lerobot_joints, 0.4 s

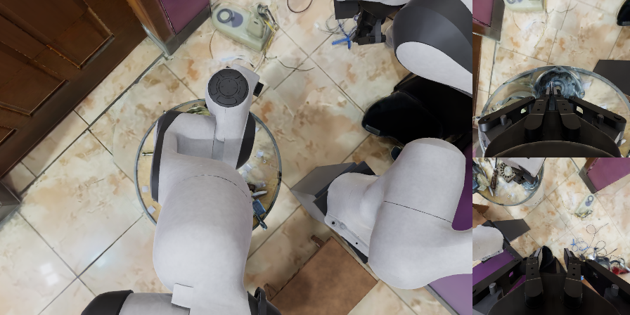R joints 32 -56 -45 -147 -36 99 -92, 315 -396 337, 0 0 -100, 83 -56 0, 40. L joints -50 24 3 -131 -1 155 -25, 365 -136 46, 1 1 -100, -92 -40 -1, 4. Camera 237 -54 982, 4 -3 -100, -64 -77 0
{"right_j1.pos": 31.6, "right_j2.pos": -56.2, "right_j3.pos": -44.9, "right_j4.pos": -147.1, "right_j5.pos": -36.4, "right_j6.pos": 98.6, "right_j7.pos": -92.1, "right_grip.pos": 47, "left_j1.pos": -50.0, "left_j2.pos": 24.4, "left_j3.pos": 3.0, "left_j4.pos": -130.6, "left_j5.pos": -1.0, "left_j6.pos": 154.9, "left_j7.pos": -24.9, "left_grip.pos": 5}

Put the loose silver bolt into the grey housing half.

{"right_j1.pos": 31.6, "right_j2.pos": -56.2, "right_j3.pos": -44.9, "right_j4.pos": -147.1, "right_j5.pos": -36.4, "right_j6.pos": 98.6, "right_j7.pos": -92.1, "right_grip.pos": 47, "left_j1.pos": -49.8, "left_j2.pos": 25.1, "left_j3.pos": 2.8, "left_j4.pos": -130.1, "left_j5.pos": -2.7, "left_j6.pos": 155.1, "left_j7.pos": -23.1, "left_grip.pos": 0}
